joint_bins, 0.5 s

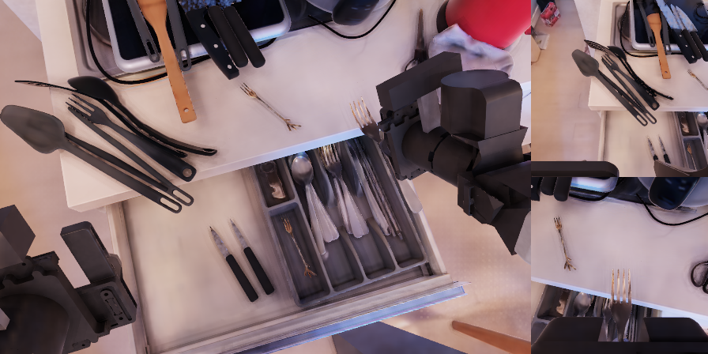R joints 0 100 63 -12 -7 -10, 424 -186 241, 65 14 -75, 23 -97 2, 5. L joints 0 73 71 -42 -1 -1, 335 218 395, 71 3 -70, 4 -100 0, 74. Camera 287 39 792, 25 -6 -97, -25 -97 0

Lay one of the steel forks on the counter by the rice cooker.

122 176 196 100 110 103 0 128 128 128 128 128 128 255
